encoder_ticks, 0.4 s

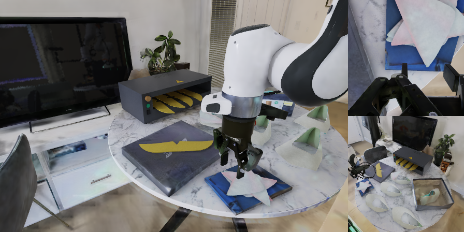R joints 13 19 19 -147 -20 164 -31, 348 261 88, -3 1 -100, -98 17 3, 55. Camera 144 627 445, 69 -56 -45, -64 -77 -2
2200,2261,2260,380,1823,3916,1699,55

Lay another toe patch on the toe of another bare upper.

2239,2246,2233,355,1777,3944,1739,56
